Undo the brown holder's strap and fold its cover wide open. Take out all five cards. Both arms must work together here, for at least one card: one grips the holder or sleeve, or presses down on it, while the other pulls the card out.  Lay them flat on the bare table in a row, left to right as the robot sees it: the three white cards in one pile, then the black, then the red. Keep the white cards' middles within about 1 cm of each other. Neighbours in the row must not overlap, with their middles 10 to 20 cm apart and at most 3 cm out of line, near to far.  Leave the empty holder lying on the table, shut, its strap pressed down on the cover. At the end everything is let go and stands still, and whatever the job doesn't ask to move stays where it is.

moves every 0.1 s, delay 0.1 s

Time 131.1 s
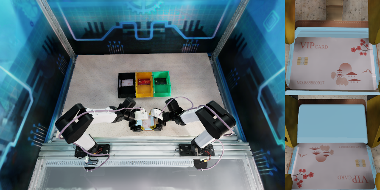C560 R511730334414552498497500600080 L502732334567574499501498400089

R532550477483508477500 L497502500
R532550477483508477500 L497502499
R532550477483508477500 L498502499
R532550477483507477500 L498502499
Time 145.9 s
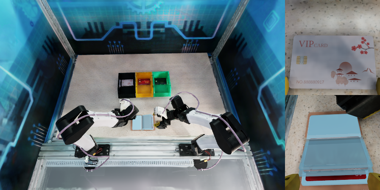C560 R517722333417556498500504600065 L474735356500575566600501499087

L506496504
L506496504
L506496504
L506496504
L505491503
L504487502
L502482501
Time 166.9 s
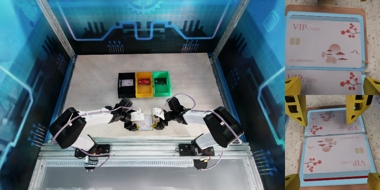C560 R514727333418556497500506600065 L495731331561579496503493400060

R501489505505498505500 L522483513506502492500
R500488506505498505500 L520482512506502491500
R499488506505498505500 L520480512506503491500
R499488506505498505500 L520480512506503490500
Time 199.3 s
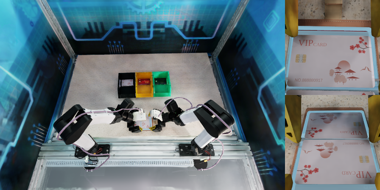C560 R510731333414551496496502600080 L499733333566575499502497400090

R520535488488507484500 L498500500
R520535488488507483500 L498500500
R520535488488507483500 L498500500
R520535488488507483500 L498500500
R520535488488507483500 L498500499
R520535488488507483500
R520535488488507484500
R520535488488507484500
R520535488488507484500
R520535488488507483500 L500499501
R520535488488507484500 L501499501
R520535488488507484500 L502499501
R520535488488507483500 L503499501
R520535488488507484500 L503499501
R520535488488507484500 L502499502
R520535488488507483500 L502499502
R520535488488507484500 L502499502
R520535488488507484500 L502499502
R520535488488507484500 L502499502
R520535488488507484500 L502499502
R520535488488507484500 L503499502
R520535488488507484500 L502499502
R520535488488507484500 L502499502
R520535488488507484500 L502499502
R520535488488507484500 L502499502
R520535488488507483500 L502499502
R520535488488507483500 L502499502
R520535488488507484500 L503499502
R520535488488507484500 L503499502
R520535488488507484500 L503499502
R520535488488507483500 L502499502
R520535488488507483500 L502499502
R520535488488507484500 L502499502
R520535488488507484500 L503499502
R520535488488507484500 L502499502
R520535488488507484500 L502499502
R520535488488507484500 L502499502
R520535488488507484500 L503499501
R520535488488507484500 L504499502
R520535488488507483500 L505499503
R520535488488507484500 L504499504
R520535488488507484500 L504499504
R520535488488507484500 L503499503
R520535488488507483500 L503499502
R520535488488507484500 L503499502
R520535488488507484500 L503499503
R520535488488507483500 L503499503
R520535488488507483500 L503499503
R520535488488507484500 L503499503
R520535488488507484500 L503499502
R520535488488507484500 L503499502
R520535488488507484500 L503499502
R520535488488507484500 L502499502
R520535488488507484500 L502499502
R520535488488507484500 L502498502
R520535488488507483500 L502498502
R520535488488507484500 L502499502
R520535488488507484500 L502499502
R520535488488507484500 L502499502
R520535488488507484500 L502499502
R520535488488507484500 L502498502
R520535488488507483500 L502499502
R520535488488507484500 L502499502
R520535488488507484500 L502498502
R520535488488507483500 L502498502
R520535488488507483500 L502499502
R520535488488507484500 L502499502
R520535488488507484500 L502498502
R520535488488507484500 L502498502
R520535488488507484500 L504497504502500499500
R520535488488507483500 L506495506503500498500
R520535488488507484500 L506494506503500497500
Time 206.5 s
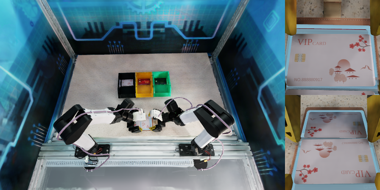C560 R510731333414551496496501600080 L499733333566576499502497400090

R520535488488507484500 L507494507503500497500
R520535488488507484500 L507494506503500497500
R520535488488507484500 L506494506503500498500
R520535488488507483500 L505496504502500498500
R520535488488507484500 L503498503501500499500
R520535488488507484500 L502499502
R520535488488507484500 L502499502
R520535488488507484500 L502499502
R520535488488507483500 L502499502
R520535488488507484500 L502499502
R520535488488507484500 L502499502
R520535488488507484500 L502499502
R520535488488507484500 L502499502
R520535488488507484500 L502499502
R520535488488507484500 L504494505503500498500
R520535488488507484500 L506490509504499496500
R520535488488507484500 L506489509505500495500
R520535488488507484500 L507488510505500495500
R520535488488507484500 L509487509505500495500
R520535488488507483500 L510485510506500495500
R520535488488507484500 L510486509505500495500
R520535488488507484500 L509486509505500495500
R520535488488507484500 L508488508504500496500
R520535488488507483500 L507490506503501497500
R520535488488507483500 L507491505503501497500
R520535488488507484500 L506493504503501498500
R520535488488507484500 L504495503502501498500
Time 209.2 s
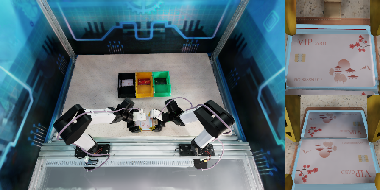C560 R510731333414551496496502600080 L499733333565576499502496400090

R520535488488507484500 L504496503
R520535488488507484500 L504496503
R520535488488507484500 L504496503
R520535488488507484500 L504496503
R520535488488507484500 L503496503
R520535488488507484500 L504496503
R520535488488507484500 L504496503
R520535488488507484500 L504496503
R520535488488507483500 L504496503
R520535488488507483500 L504496503
R520535488488507484500 L504496503
R520535488488507484500 L504496503
R520535488488507483500 L504496503
R520535488488507484500 L504496503
R520535488488507484500 L503496503
R520535488488507484500 L504491504503500498500
R520535488488507483500 L505487505504500496500
R520535488488507484500 L505486504504500496500
R520535488488507484500 L505484504504500496500
R520535488488507484500 L504485504504500496500
R520535488488507484500 L504486503504500496500
R520535488488507484500 L504489503503500497500
R520535488488507484500 L503491502503500497500
R520535488488507484500 L503493502502500498500
R520535488488507484500 L502495502
R520535488488507484500 L502495502
R520535488488507484500 L502495502
R520535488488507483500 L503495502
R520535488488507484500 L502495502
R520535488488507484500 L502495502
R520535488488507484500 L502495502
R520535488488507483500 L502495502
R520535488488507484500 L502495502
R520535488488507484500 L502495502
R520535488488507484500 L502495502
R520535488488507484500 L502495501
R520535488488507484500 L502495501
R520535488488507484500 L502495501
R520535488488507483500 L502495501
R520535488488507484500 L502495501
R520535488488507484500 L502496502
R520535488488507483500 L501498501
R520535488488507483500 L495507496497500504500
R520535488488507484500 L492511493495500506500
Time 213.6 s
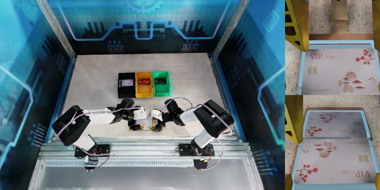C560 R510731333414551496496502600080 L502729335570571503502503400090

R520535488488507484500 L491512492494500506500
R520535488488507484500 L491512492494500506500
R520535488488507483500 L491512492494500506500
R520535488488507483500 L491512492494500506500
R520535488488507484500 L491512492494500506500
R520535488488507484500 L491512492494500506500
R520535488488507483500 L492511492495500506500
R520535488488507483500 L493509493496500505500
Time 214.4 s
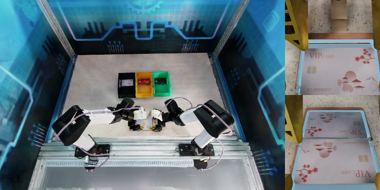C560 R510731333414551496496502600080 L501730334569572502502501400090

R520535488488507484500 L495506496497500503500
R520535488488507484500 L496505497498500503500
R520535488488507483500 L497505497498500503500
R520535488488507483500 L497505497498500502500
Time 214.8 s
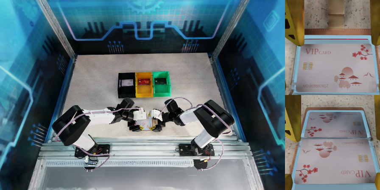C560 R510731333414551496496502600080 L500730334568573501502500400090

R520535488488507483500 L497504498
R520535488488507484500 L497504498
R520535488488507483500 L497504498
R520535488488507483500 L497504497
R520535488488507483500 L498504497
R520535488488507484500 L498504497
R520535488488507483500 L497504498
R520535488488507483500 L497504498
R520535488488507483500 L497504498
R520535488488507484500 L498504497
R520535488488507483500 L498504497
R520535488488507483500 L498504497
R520535488488507484500 L497504498
R520535488488507484500 L497504498
R520535488488507483500 L498504498
R520535488488507483500 L498504498
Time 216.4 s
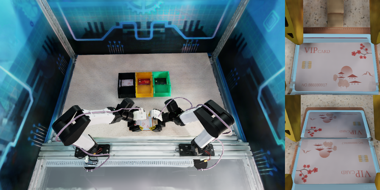C560 R510731333414551496496502600080 L500730334568574501502499400090

R520535488488507483500 L498503498
R520535488488507484500 L498503498
R520535488488507484500 L498504498
R520535488488507484500 L498503498
R520535488488507483500 L498503499
R520535488488507483500 L498503498
R520535488488507484500 L498503498
R520535488488507484500 L498505498
R520535488488507484500 L497506498498500502500
R520535488488507483500 L497507498498500503500
R520535488488507483500 L497508497497500503500
R520535488488507484500 L497509497497500503500
R520535488488507484500 L497510498497500503500
R520535488488507484500 L498508498498500503500
R520535488488507483500 L498506498
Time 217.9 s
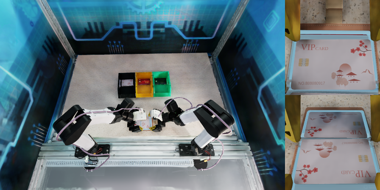C560 R510731333414551496496502600080 L500732333567575500502498400090

R520535488488507483500 L498505499
R520535488488507483500 L498505499
R520535488488507484500 L499504499
R520535488488507483500 L499505499
R520535488488507483500 L499504499
R520535488488507484500 L498504499
R520535488488507484500 L499504499
R520535488488507483500 L499504499
R520535488488507484500 L499504499
R520535488488507484500 L499504499
R520535488488507484500 L499504499
R520535488488507483500 L499504499
R520535488488507483500 L499503500
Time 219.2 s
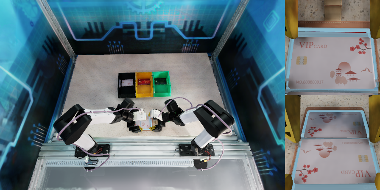C560 R510731333414551496496502600080 L499732333566575499502497400090

R520535488488507484500 L499502500
R520535488488507484500 L499502500
R520535488488507483500 L499502500
R520535488488507483500 L499502500
R520535488488507484500 L499502500
R520535488488507484500 L499502500
R520535488488507483500 L499502500
R520535488488507484500 L499502500
R520535488488507483500 L499502500
R520535488488507483500 L499502500
R521537487487507483500 L500502500500500500491
R522539487487507482500 L500502501500500500491
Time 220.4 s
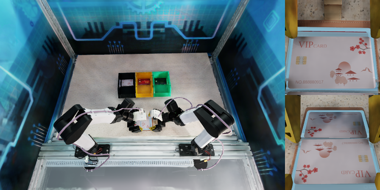C560 R510731333414551496496501600080 L499732333566575499502497400087

R523540486487507481500 L501501501500500500494
R524541485486507481500
R525542485486508480500
R526544484485508479500
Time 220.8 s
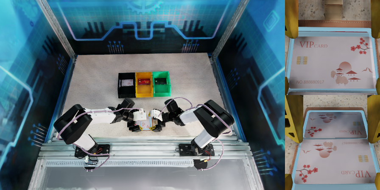C560 R510731333414551496496501600080 L499732333565576499502497400084

R526543484485508480500 L501501501500500499507
R525543484485508480500
R525543484485508480500
R525543484485508480500
R526543484485508480500
R526543484485508480500
R525543484485508479500
R526543484485508480500
R526543484485508480500 L500500500
R525543484485508480500 L500499500
R526543484485508479500 L498498500
R526543484485508480500 L497498500
R525543484485508480500 L495498499
R526543484485508479500 L494498498
R525543484485508480500 L491498498
R526543484485508480500 L488498497
R526543484485508480500 L489499497
R526543484485508479500 L486499497
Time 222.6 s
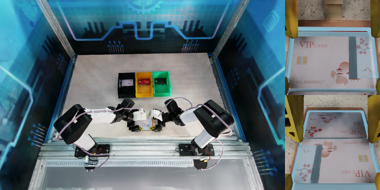C560 R510731333414551496496501600080 L499732333566575498501497400084

R526543484485508479500 L484499497
R526543484485508479500 L481499496
R526543484485508479500 L484499496
R526543484485508479500 L487499496
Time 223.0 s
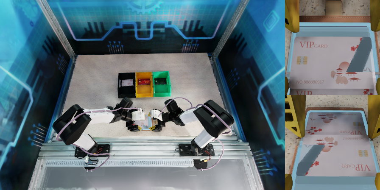C560 R510731333414551496496501600080 L497732333566575499501497400084

R526543484485508479500 L490500496
R526543484485508479500 L491500496
R526543484485508479500 L491499496
R526543484485508479500 L491499496
R526543484485508479500 L491499496
R526543484485508479500 L491499496
R526543484485508479500 L491499496
R526543484485508479500 L493499496
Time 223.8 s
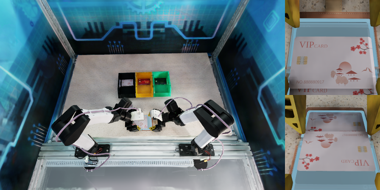C560 R510731333414551496495501600080 L495732333566575499501497400084

R526543484485508479500 L497499497
R526543484485508479500 L500500498
R526543484485508479500 L500500498
R526543484485508479500 L500500498
R526543484485508479500 L500500498
R526543484485508479500 L500500498
R526543484485508479500 L500500498
R526543484485508479500 L501500498
R526543484485508479500 L501500498
R526543484485508479500 L501500498
R526543484485508479500 L501500498
R526543484485508479500 L501500498
R526543484485508479500 L501500498
R526543484485508479500 L501499498
R526543484485508479500 L501500498
R526543484485508479500
R526543484485508479500 L498499499
R526543484485508479500 L496499499
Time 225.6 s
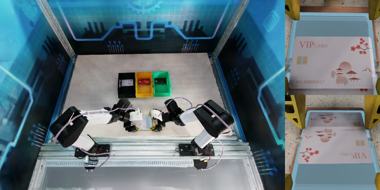C560 R510731333414551496495501600080 L494732333566575499502498400084

R526543484485508479500 L492499499
R526543484485508479500 L490499499
R526543484485508479500 L488499500
R526543484485508479500 L488499500
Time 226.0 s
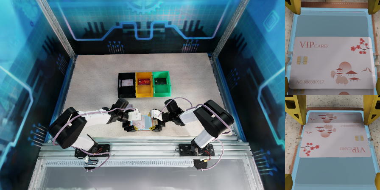C560 R510731333414551496495501600080 L491732333566575499502497400084

R526543484485508479500 L488499500
R526543484485508479500 L489498499
R526543484485508479500 L491498499
R526543484485508479500 L492498500
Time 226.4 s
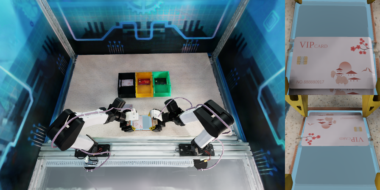C560 R510731333414551496495501600080 L487732333566575499502497400084

R526543484485508479500 L493497500
R526543484485508479500 L492496500
R526543484485508479500 L495496500
R526543484485508479500 L498496500
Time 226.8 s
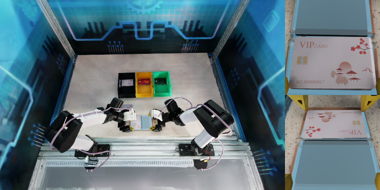C560 R510731333414551496495501600080 L485731333566575499502497400084

R526543484485508479500 L500498500
R526543484485508479500 L501498501
R526543484485508479500 L501497501
R526543484485508479500 L501497502
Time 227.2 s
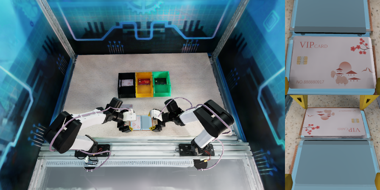C560 R510731333414551496495501600080 L484731332566576498501497400084

R526543484485508479500 L501497502
R526543484485508479500 L501497502
R526543484485508479500 L502497502
R526543484485508479500 L502497502
R526543484485508479500 L501497502
R526543484485508479500 L502497502
R526543484485508479500 L502497502
R526543484485508479500 L502497502
R526543484485508479500 L502497502
R526543484485508479500 L502497502
R526543484485508479500 L502497502
R526543484485508479500 L501497502
R526543484485508479500 L501498503
R526543484485508479500 L501498503
R526543484485508479500 L501498503
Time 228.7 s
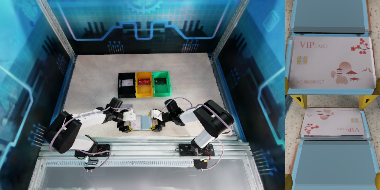C560 R510731333414551496495501600080 L484731332566575498501496400084

R526543484485508479500 L501498502
R526543484485508479500 L501498502
R526543484485508479500 L501498502
R526543484485508479500 L501498502
R526543484485508479500 L501498502
R520530488489506485500 L501491502
R514516493493504490500 L501484502
R513515493493504491500 L501484503
R507502497497502496500 L502480504
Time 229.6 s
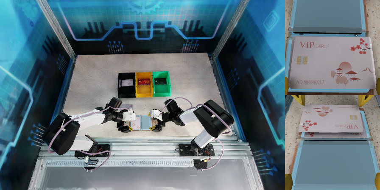C560 R510731333414552496496501600080 L484729332566575498501497400084

R500489502501499501500 L501480503
R499488503502499502500 L501484502
R499485503498502496500 L498484509500496500500
R499482503494504491500 L495486515500492501500
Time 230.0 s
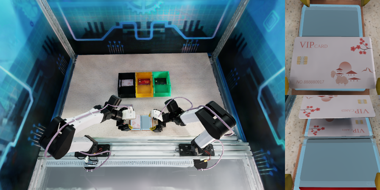C560 R511729332416554494496505600080 L484724333566575499503497400084

R499478504491506486500 L494489518500485501500
R500479504489508482500 L495491520501479500500
R501484502494505487500 L494496520501474501500
R503488500500502492500 L493501521501471502500
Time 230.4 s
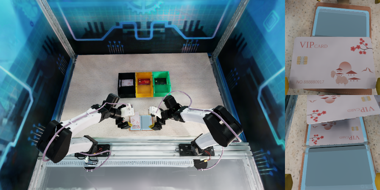C560 R510723333422562493500511599080 L483720336567574508516497401084

R501496501507499498500 L493506522500470502500
R495498505512496502500 L494505524501469501500
R494498506512496503500 L494504525503468501500
R494497507511498503500 L494502526504468500500
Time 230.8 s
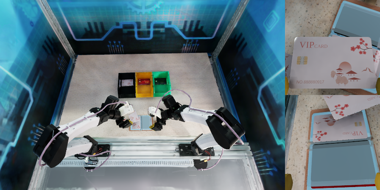C560 R511724332423564493499509600080 L480723339560577524543495410084

R494496508509499502500 L494501527505467500500
R495496507507499501500 L493501528505466500500
R496496507507499501500 L493501528505466499500
R496496507506499501500 L492501528506466499500
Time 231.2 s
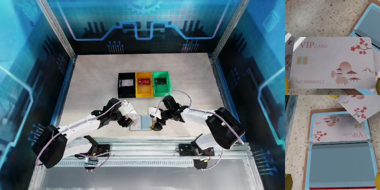C560 R511724332423563494498507600080 L480724343552577536562495421084

R496496507506500501500 L491503528506466499500
R496496507506500501500 L491505526505466500500
R496496507506500501500 L490506525505465500500
R496496507506500501500 L490505525506465500500
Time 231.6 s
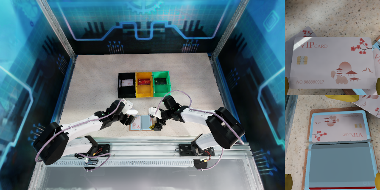C560 R511724332423563494498507600080 L478726347539578548580497440084

R496496507506500501500 L491503526507465499500
R496496507506500501500 L492500527508465498500
R496496506505500501500 L495497528509465498500
R497496504504500501500 L498494527511466497500
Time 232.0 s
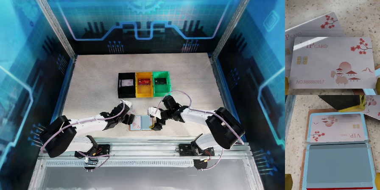C560 R510724333423564496498505600080 L475732349522581555593499464084

R497496504503499501500 L499492524511473497500
R497496503503499501500 L497494519510475498500
R497496503 L496496517509476499500
R497496503 L497498515509476500500
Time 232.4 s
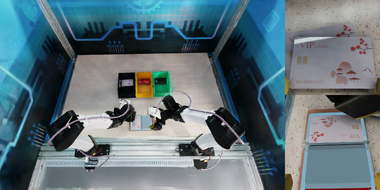C560 R510724333423564496498504600080 L476732353512579561599498484084

R497496503 L496501512508481501500
R497496503 L494502510507486502500
R497496503 L494500509507490502500
R498496504 L495498509506492502500
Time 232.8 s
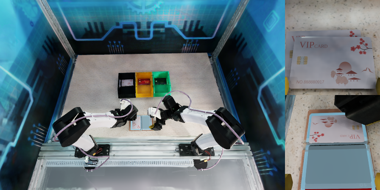C560 R510724333423564496497503600080 L476734354505578563600498494084

R498496504 L496498508506494502500
R498497503 L497498508506494502500
R498497503 L497498508506495503500
R498497503 L497498508506495503500
R498497503 L497498508506495503500
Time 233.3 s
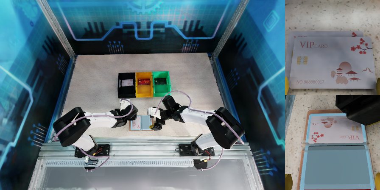C560 R510724333423563496497503600080 L476734354505578563600497495084

R498497503 L497498508506495502500
R499497503 L497498507506495502500
R499497503 L498497506505495502500
R499497502 L498497506505496502500
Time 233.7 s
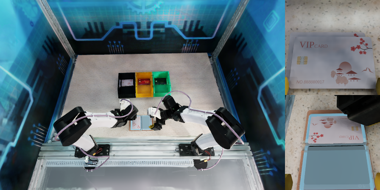C560 R510724333423563496497502600080 L475734354504577564600498497084

R499497502 L498497506505496502500
R499497502 L498497506504497502500
R499497503 L498497506505497502500
R499497503 L498497506505497502500
R499497502 L498497506504497502500
R499497502 L498497506504497502500
R499497502 L498497506505497502500
R499497502 L498497506505497502500
R499497502 L498497506504497502500
R499497502 L498497506504497502500
R499498502 L498497506505497502500
R499498501 L498497506505497502500
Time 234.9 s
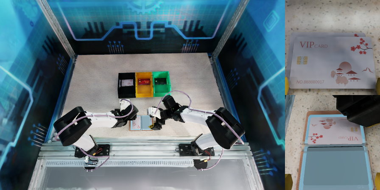C560 R510723333423563497497502600080 L475734354503577564600498497084

R500499501 L498497506504497502500
L498497506504497502500
L498497506504497502500
L498497507505496502500
L498497508505496502500
L498497508504496502500
